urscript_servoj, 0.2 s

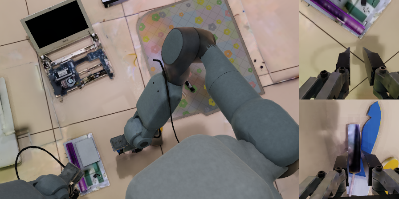R joints 0 82 -107 86 90 -28 24, 240 14 20, 4 12 -99, 97 -26 0, 20. L joints -33 -50 137 -116 -77 22 -16, 222 277 146, 0 0 -100, -94 -35 0, 18. Camera 102 27 1467, 17 -12 -98, -58 -81 0
servoj([-0.0036, 1.4365, -1.8750, 1.4938, 1.5715, -0.4915, 0.4260]) # right
rq_move(206) # right
servoj([-0.5841, -0.8656, 2.3912, -2.0169, -1.3508, 0.3872, -0.2845]) # left
rq_move(209) # left

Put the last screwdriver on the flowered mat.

servoj([-0.0054, 1.4376, -1.8742, 1.4955, 1.5729, -0.4919, 0.4307]) # right
rq_move(255) # right
rq_move(211) # left
